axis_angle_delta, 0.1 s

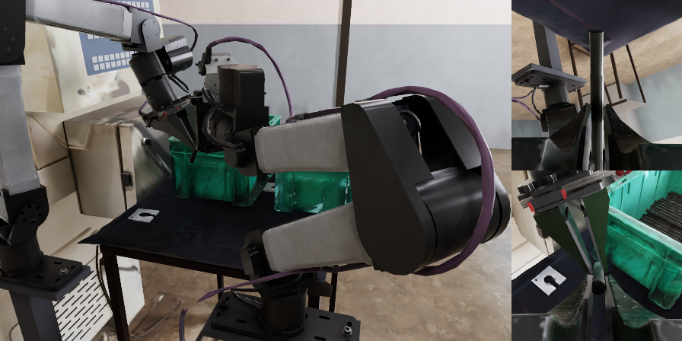R 217 -23 226, 74 68 0, 68 -74 -1, 10. L 254 17 189, -1 -43 -90, 81 -53 25, 10. Camera -418 -317 424, 89 27 -37, 29 -96 -1

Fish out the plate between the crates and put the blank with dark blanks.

right gripper: 0.0
left position: 0.0 0.0 0.0; gripper: 4.9
